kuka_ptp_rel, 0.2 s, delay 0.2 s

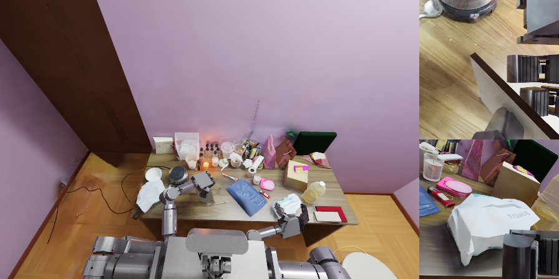R joints -114 109 -138 104 50 110 130, 361 -426 145, 92 1 -38, 11 95 29, 124, tips -60 -28 152, -102 -169 146, -78 -190 142, -6 -90 63. L joints -98 -117 -95 100 -26 -67 -105, 469 77 125, -23 22 -95, 89 -34 -30, 1, tips -58 96 114, -54 106 106, -24 109 102, -11 105 33. Camera -74 9 1208, 68 3 -74, 5 -100 -1

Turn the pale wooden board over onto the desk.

L: PTP_REL {A1 -3.62, A2 -0.34, A3 -1.73, A4 -5.52, A5 2.42, A6 0.25, A7 -1.13}
L: GRIP(0.0)
